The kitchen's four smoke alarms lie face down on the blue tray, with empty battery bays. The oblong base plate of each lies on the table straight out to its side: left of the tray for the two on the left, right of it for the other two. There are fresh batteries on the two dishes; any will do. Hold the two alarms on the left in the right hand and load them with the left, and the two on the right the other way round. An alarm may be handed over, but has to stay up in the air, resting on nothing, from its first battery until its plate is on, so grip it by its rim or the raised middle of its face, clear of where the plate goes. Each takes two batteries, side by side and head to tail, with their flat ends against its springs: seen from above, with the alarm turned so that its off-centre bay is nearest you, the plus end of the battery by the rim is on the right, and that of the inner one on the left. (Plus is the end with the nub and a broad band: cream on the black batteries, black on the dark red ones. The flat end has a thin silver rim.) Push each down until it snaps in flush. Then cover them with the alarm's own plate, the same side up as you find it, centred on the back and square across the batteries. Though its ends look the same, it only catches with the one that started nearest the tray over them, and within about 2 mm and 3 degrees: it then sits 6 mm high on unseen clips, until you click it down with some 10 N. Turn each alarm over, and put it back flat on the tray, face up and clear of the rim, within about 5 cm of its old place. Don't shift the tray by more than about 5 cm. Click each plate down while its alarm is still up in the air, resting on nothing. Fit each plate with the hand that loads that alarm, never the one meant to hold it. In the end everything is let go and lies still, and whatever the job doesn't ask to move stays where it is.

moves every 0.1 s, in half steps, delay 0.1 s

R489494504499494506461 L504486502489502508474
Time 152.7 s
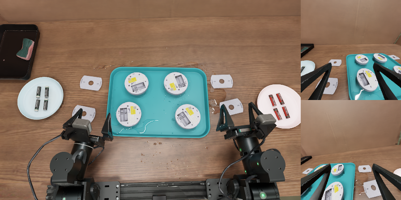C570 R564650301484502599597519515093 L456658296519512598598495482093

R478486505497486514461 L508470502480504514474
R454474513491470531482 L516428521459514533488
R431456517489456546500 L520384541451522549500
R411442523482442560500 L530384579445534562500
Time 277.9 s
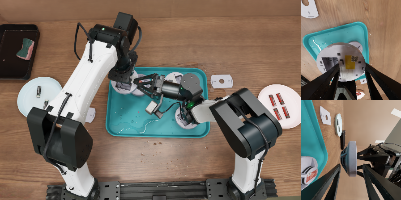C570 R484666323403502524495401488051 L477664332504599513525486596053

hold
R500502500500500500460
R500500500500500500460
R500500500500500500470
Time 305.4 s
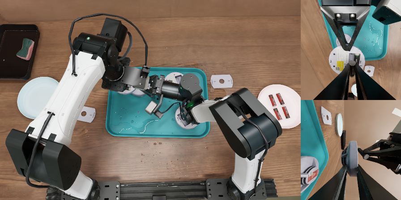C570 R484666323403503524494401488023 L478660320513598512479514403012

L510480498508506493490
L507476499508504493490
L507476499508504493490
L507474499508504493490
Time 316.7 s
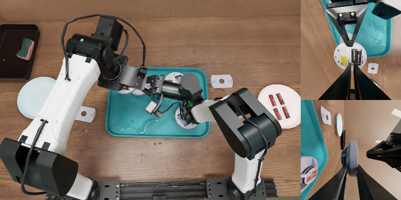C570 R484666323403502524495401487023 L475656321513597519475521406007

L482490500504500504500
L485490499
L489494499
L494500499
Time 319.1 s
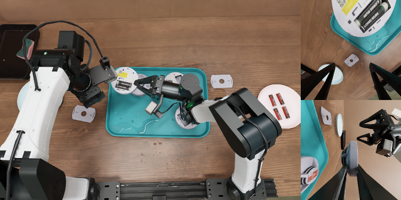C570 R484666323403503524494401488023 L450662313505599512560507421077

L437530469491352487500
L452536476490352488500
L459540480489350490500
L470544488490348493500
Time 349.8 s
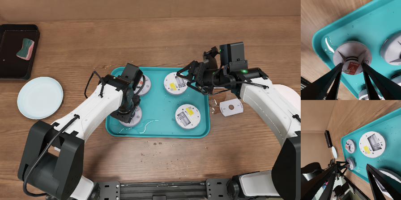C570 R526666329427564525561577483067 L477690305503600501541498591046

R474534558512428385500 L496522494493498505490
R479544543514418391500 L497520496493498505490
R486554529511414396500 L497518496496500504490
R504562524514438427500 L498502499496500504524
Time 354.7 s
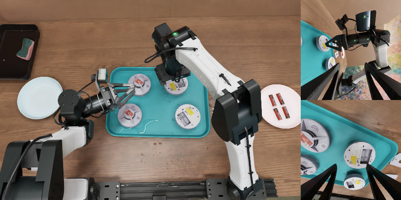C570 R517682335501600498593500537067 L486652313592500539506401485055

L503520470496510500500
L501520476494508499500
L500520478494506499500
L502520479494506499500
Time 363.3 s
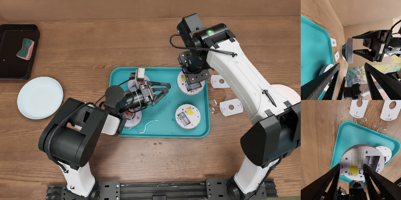C570 R532665332496599513534513407053 L514665320594501535506401486055

hold
hold
L507504504500502500494
L517508506498502499494
L527512509
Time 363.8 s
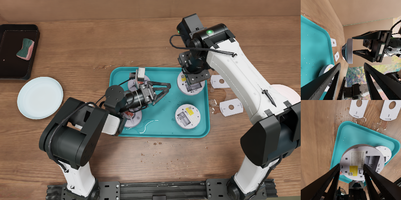C570 R532665332496599512534513407053 L515665320594500534506401486051

L530512511
L527512513
L519508512
L513506509
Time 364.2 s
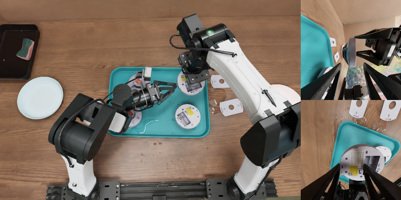C570 R532665332496599512534513407053 L520667322595501533505401486049

L513502509
L513500509
L513502509
L513504509
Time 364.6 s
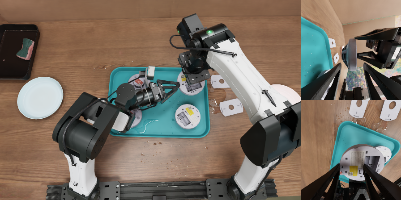C570 R532665332496599512534513407053 L522667323594500533505401485049

L512506508495498502500
L506506505495498502500
L503504504
L501504503
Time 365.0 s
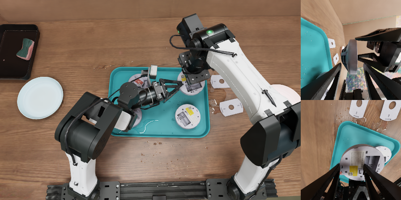C570 R532665332496599512534513407053 L524667323594500533505401485049

L499504502
L499504502
L499504502
L499502502497498501460
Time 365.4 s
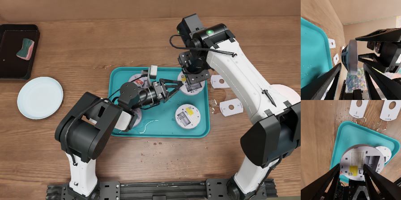C570 R532665332496599512534513407053 L524667324594501534506401486049

L499500502497498501460
L499500502498500499471
L500500500498500499479
L500500500498500499479
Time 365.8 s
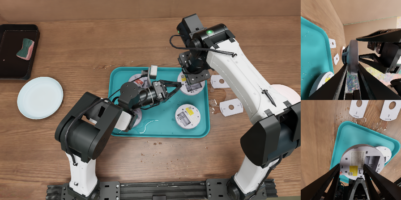C570 R532665332496599512534513407053 L524668324594501534506401487022

L499500502498500499479
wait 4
R498500499500500500518
R498498499500500500518
R500500500500500500515
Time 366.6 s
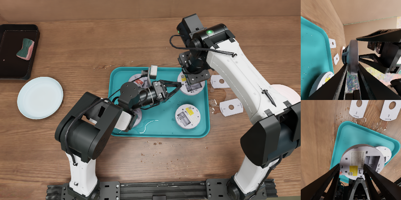C570 R532665332496599512534513407053 L524668324594501534506401487022

L500494500
L500494500
L500494500
R502480496 L500494500
R505462494497500501500 L500494500
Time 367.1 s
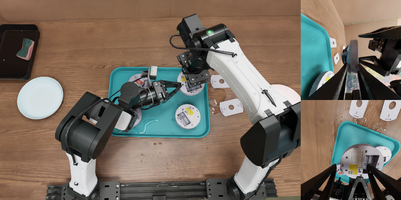C570 R532665332496599512534513407069 L524668324594502534506401489022

R552454494499478497500 L500494500
R591456500503458495500 L500494500
R635480497502436492500 L500494500
R653500493500418487500 L500496500
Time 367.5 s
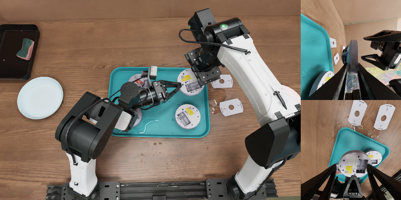C570 R542659331497599511543511410069 L524668324594502534506401489022

R654524491495406487500
R650536498494400486500
R649540500492398489500
R648538499491398491500
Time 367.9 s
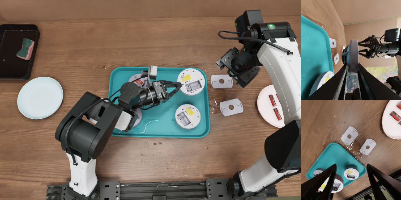C570 R569662330500600507573505432069 L524668324594501534506401488022

R646544489490398493500
R645556482487398494500
R641566467484398497500
R641566458483400498500
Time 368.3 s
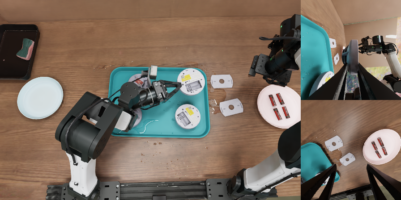C570 R596666329501600506595501468069 L524668324594501534506401488022

R633570447486402502460
R629574441487404503460
R600588447487420505478
R573598456488436505500
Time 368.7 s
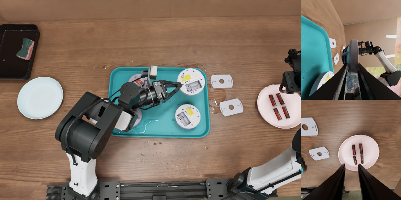C570 R617673322502600503600498504030 L524668324594501534506401488022

R536592471490456506500
R512580479490472506500
R500554487492484507500
R499536488492492507500
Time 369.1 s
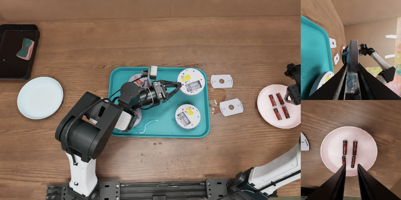C570 R627685317501600501596499529027 L524668324594501534506401488022

R498528490495498506500
R497524492495500506500
R497524492495500506500
R496524494495500506500
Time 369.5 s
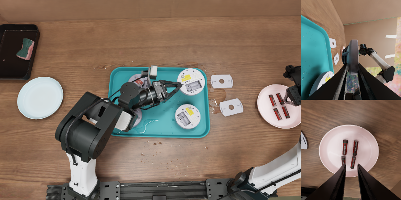C570 R627686317500600500595500532027 L524668324594501534506401488022

R496520494496500504500
R496514496
R496506498
hold
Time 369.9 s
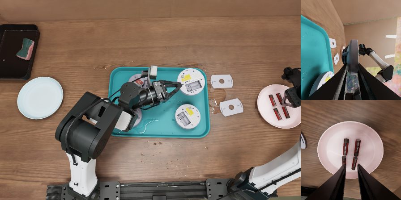C570 R627689316499600498595502532027 L524668324594501534506401488022

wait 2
R513506500493510496500
R528512498484518492500
R539518493477526489500
R544516488475528483500
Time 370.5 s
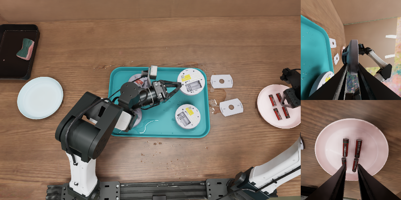C570 R627692315497600493596505529027 L524668324594501534506401488022

R538504492484522483500
R530496497492516485500
R525490503497510487500
R518496500498506490500
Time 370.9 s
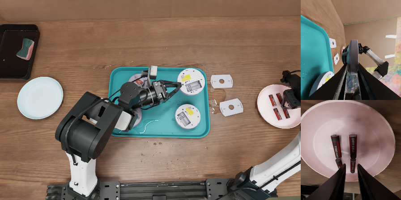C570 R630696313499599484598504520027 L524668324594501534506401488022

R511502496496506494500
R508506493495504493500
R506508492494504495500
R506512492494504495500
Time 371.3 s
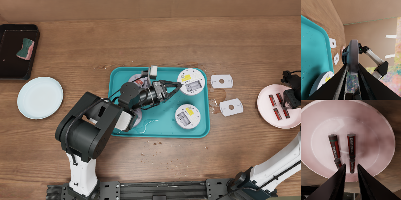C570 R631697313499599483598504519027 L524668324594501534506401488022

R505514494496504496500
R505512494496504494500
R505512494496502494500
R507512495496502494500
